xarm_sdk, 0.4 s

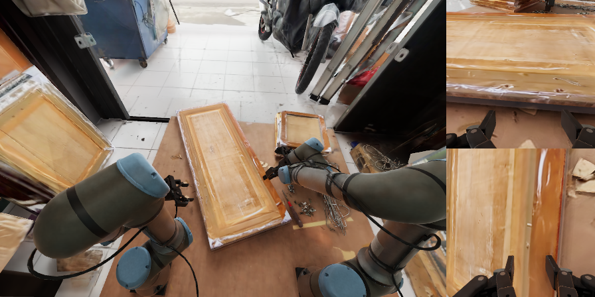R 472 -169 74, -11 56 -82, 39 -74 -55, 45. L 367 241 44, 37 -71 -60, -88 -47 1, 87. Camera -60 40 954, 63 4 -77, 7 -100 0
right.set_servo_cartesian([471.6, -169.2, 73.6, -146.1, -8.1, 22.6])
right.set_gripper_position(437)
left.set_servo_cartesian([367.1, 241.2, 43.9, 178.7, -53.2, -61.1])
left.set_gripper_position(846)

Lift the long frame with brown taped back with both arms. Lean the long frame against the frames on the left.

right.set_servo_cartesian([471.7, -169.1, 73.7, -146.0, -8.2, 22.6])
right.set_gripper_position(443)
left.set_servo_cartesian([362.8, 234.2, 40.6, 179.3, -54.2, -62.3])
